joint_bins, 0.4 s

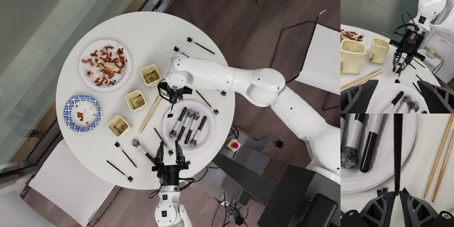R joints -30 -63 34 -54 -19 1 89, 509 -158 69, -9 23 -97, 95 30 -2, 4. L joints 77 -35 -58 -116 -70 27 -11, 427 33 212, 49 -80 -34, -72 -59 37, 51. Camera 457 -30 1112, 3 -5 -100, -87 -49 0

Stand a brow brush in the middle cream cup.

138 135 100 125 177 144 126 0 121 126 132 134 134 128 117 178
